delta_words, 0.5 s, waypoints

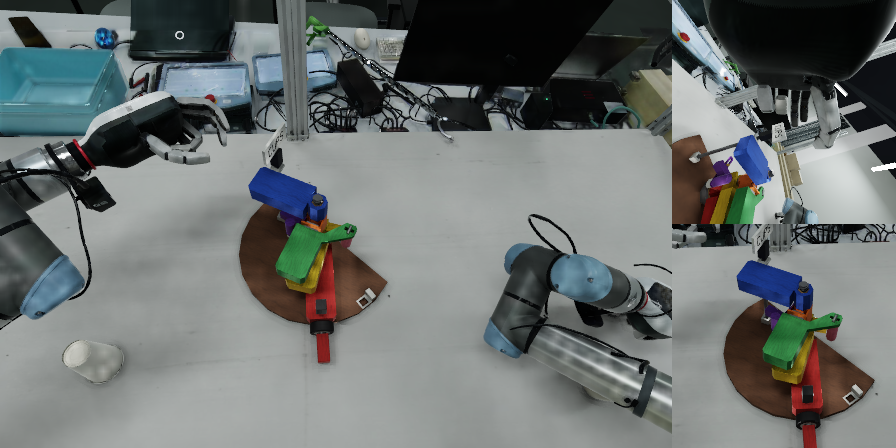R 701 800 265, 14 86 48, 96 0 -27, 79, tips -28 92 199, -27 184 198, -52 159 185, -19 106 114, -62 116 85. L -187 478 435, 89 -37 -27, -31 -7 -95, 59, tips -66 -93 182, -64 -171 185, -84 -159 173, -37 -102 119, -79 -117 77. Camera 844, 4 86 50, 100 -5 0

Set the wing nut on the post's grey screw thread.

R down 5 away 2 tipaway 0 open 4t500501500i500499500m500500500r500500500 L right 0 tipaway 0 open 2t500499500i500501500r500500500
